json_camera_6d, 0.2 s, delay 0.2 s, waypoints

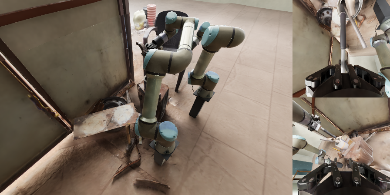R 332 -382 1180, -66 75 0, 1 0 100, 48. L -19 -335 959, -76 65 -5, 56 61 -57, 18. Camera 919, 0 -66 -75
{"right": {"position": [0.332, -0.382, 1.180], "rotation": [-0.751, -0.660, 0.006, 0.006, 0.002, 1.000], "gripper": 0.048}, "left": {"position": [-0.019, -0.335, 0.959], "rotation": [0.341, 0.457, 0.822, 0.557, 0.605, -0.568], "gripper": 0.018}}

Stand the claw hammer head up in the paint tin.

{"right": {"position": [0.332, -0.382, 1.180], "rotation": [-0.750, -0.661, 0.007, 0.007, 0.003, 1.000], "gripper": 0.049}, "left": {"position": [-0.018, -0.331, 0.964], "rotation": [0.342, 0.456, 0.822, 0.558, 0.605, -0.568], "gripper": 0.000}}
